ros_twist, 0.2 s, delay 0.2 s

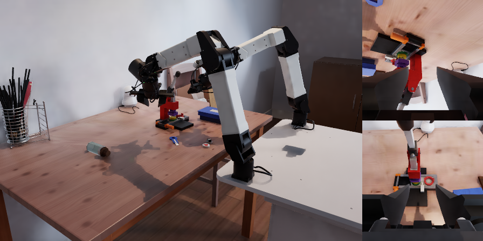R 395 -11 173, 79 -9 -60, -9 -100 2, 45. L 455 188 145, 39 -54 -74, 84 53 5, 38. Camera -343 1109 502, 55 -77 -33, -81 -58 1

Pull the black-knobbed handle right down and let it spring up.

right_twist: {linear: {x: 0.101, y: 0.032, z: 0.175}, angular: {x: 0.01, y: 0.15, z: -0.02}}
right_gripper: {position: 0.046}
left_twist: {linear: {x: 0.000, y: 0.000, z: 0.000}, angular: {x: 0.00, y: 0.00, z: 0.00}}
left_gripper: {position: 0.039}
